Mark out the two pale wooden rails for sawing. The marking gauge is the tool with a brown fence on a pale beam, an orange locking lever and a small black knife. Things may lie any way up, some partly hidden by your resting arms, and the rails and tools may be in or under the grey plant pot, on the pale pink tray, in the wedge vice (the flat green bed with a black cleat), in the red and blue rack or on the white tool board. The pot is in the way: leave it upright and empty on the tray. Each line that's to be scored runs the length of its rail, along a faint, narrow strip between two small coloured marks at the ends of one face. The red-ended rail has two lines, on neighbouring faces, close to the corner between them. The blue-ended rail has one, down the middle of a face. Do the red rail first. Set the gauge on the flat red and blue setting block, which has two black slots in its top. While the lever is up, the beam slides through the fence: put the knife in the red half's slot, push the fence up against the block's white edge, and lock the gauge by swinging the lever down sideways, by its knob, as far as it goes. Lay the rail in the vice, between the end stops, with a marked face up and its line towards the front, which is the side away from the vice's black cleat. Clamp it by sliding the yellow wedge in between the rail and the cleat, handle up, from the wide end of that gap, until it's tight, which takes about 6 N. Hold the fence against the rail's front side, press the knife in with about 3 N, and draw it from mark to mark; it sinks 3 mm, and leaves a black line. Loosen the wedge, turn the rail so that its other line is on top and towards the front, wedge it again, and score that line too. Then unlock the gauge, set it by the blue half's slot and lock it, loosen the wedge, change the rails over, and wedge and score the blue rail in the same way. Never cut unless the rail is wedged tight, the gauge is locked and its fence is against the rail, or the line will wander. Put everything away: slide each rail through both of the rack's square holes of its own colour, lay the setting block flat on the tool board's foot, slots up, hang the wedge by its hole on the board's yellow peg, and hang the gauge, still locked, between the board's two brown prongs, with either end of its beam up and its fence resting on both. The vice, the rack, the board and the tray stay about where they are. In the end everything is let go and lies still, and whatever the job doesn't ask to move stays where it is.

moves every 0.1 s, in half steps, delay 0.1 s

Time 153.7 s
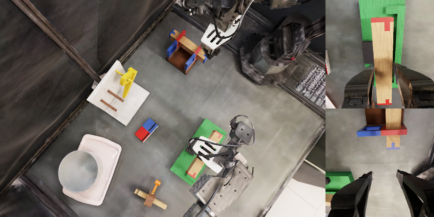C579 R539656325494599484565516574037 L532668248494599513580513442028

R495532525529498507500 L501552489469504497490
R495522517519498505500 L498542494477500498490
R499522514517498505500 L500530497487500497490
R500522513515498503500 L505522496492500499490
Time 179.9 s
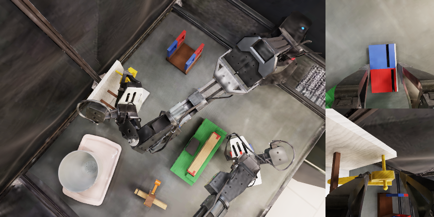C579 R470653304473542586535421550048 L571690247539591517532504405044

R500506500502500499460 L497504500500500500514
R500506500502500499460 L497502500500500500514
R500504500500500500464 L497504500500500500513
R499504498500498500464 L497504497
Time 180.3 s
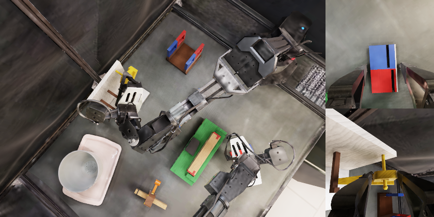C579 R470653304473542586535421550036 L571690247539591517532504405056

R499504498500498500464 L497504497
R500506500 L499504498
R502504499 L497504500
L497504497
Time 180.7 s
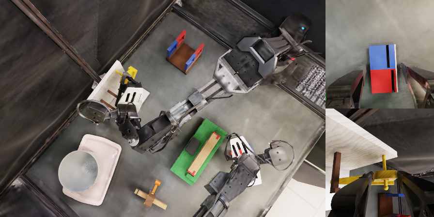C579 R470653304473542586534421550036 L571690247539591517533504405057

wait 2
L497502500
L497502500
hold
R500498497 L492484496
R499496498 L485470494
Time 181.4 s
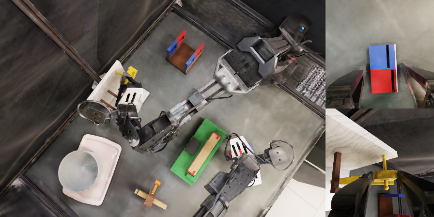C579 R470653304472542586535420550036 L571690246539591517533504406057

R497492497 L481456492
R499490496 L483440495
R501492494 L487434497
R501490494 L489440496
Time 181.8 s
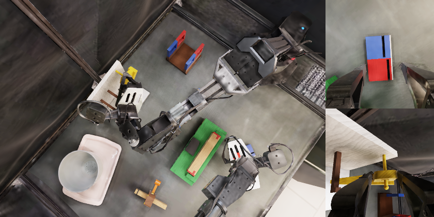C579 R470653304473542586534420550036 L567686244537592515532503405057

R501490494 L490450498
R501490494 L493456498
R502490493 L496462498
R502492493 L496464498
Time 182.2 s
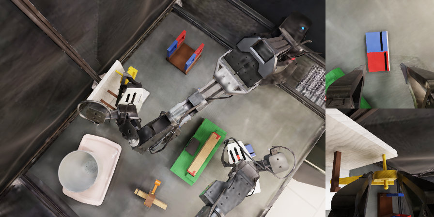C579 R470653304473542586534420550036 L565681242537592515531503405057

R501492494 L497466497
R501494494 L499464498
R501494494 L499466498
R501494494 L501470502
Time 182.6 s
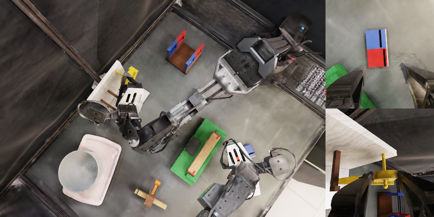C579 R470653304473542587534420550036 L563678241537592515531503405057

R501494494 L504476502
R499492496 L505480503
R497494497 L504482505
R499494498 L505482503
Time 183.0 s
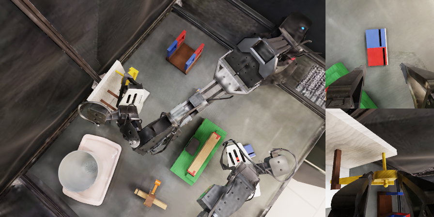C579 R471653303473542586534420550036 L563677241537592515531503405057

R499496498 L507480505
L505484503
L505488503
L504492505
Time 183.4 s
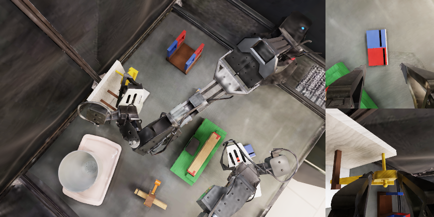C579 R470653303473543586534420550036 L563676241538591516532503405057

L504494502
L504494502
L504494502
L504496502
hold
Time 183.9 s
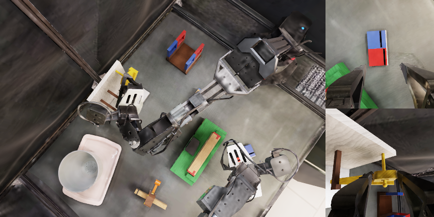C579 R470652303473542586534420550036 L563675241538591516532504405057

hold
hold
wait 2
R502500499 L479496478498498504487
R503500497 L457490457497496505487
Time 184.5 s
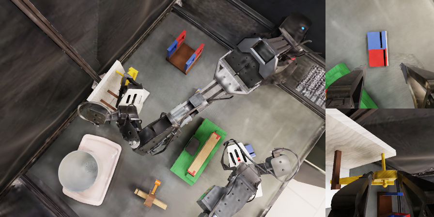C579 R470652303473542586534420550036 L563675241538591517533504406055

R503500497 L461496459497498505491
R508500494 L457502450495498507500
R514502491 L448504442492496509500
R512500493 L456504453494498508500
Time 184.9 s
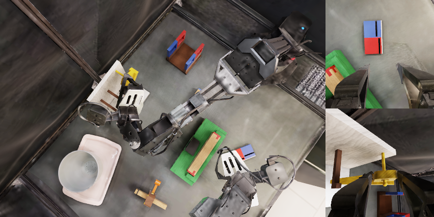C579 R471652303473542586534420550036 L557671235537592517536503407044

R515502490 L454504450494500508500
R516500492 L445508442493498511500
R513500494 L455510451495498509500
R516500495 L451510447493498511500
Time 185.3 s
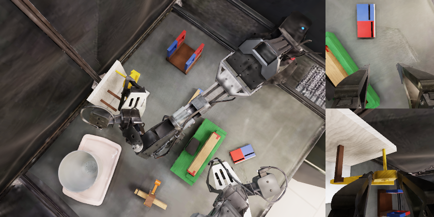C579 R472653301472542586534420550036 L550669228534593515538501407044

R519500492 L442510442492498512500
R518500493 L452512454492498509500
R521500491 L450514451493498511500
R524500488 L442514442492498512500
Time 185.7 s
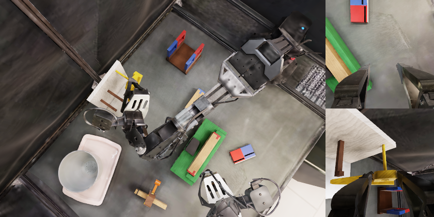C579 R474653300472542586534420550036 L543666220532594514540500408044

R521500491 L454514450493500511500
R540502480496502501490 L454514450493500511500
R558502470491502505490 L447516448492498512500
R560500466491500505490 L450516451492498512500
